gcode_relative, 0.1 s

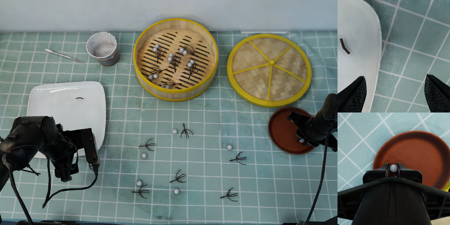R 263 -349 20, 0 0 -100, 64 77 0, 13. L 190 280 70, 0 0 -100, -96 -29 0, 60. Camera -1 0 855, 38 3 -92, 1 -100 -3

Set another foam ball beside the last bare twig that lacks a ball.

T1 G91 G1 X0.0 Y0.0 Z0.0 A0.0 B-0.1 C0.0 S7.4
T2 G91 G1 X0.0 Y0.0 Z0.0 A0.0 B0.0 C0.0 S60.2
